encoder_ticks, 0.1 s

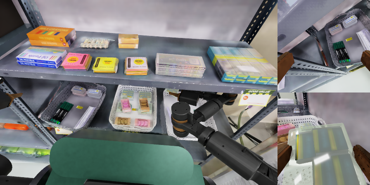R joints -18 129 -19 97 2 -119 89, 566 -201 137, 43 87 -24, 90 -43 5, 66. L joints -65 21 -15 -140 -113 103 -42, 293 456 344, 79 0 -61, -33 -85 -42, 72. Camera -15 -17 697, 69 2 -72, 7 -100 4
1838,3518,1835,3150,2070,691,3061,66,1310,2288,1883,455,759,3216,1572,72

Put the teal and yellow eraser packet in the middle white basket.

1846,3528,1854,3164,2090,695,3067,52,1308,2294,1883,457,758,3216,1568,72
